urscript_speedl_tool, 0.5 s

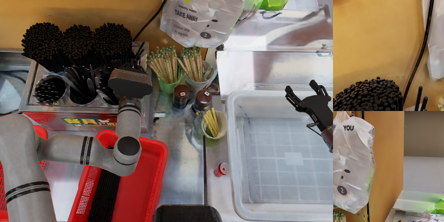R 374 637 303, -22 29 93, 97 -1 24, 66. L -99 668 402, -5 39 92, 94 33 -9, 6. Camera 975, 0 94 35, 100 0 0

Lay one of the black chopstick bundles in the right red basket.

speedl(in_tool([0.000, 0.000, 0.000, 0.00, 0.00, 0.00]), a=5) # right
rq_move(0) # right
speedl(in_tool([0.230, -0.060, -0.126, -0.13, -0.16, -0.17]), a=5) # left
rq_move(255) # left
